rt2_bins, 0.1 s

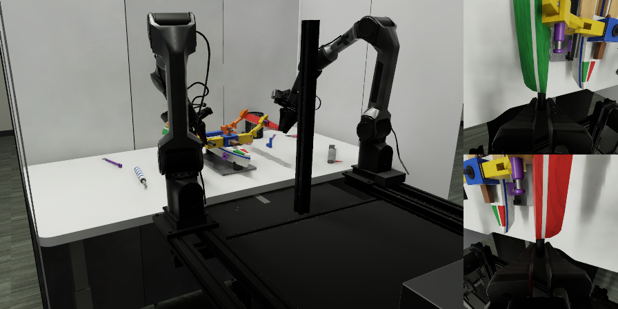R 238 -155 141, -2 47 -88, -2 -88 -47, 11. L 238 143 134, -1 -45 -89, 4 -89 45, 10. Camera -816 626 453, 84 -46 -29, -49 -87 -1

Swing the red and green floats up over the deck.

0 128 138 133 133 128 128 255 128 118 132 123 128 128 255
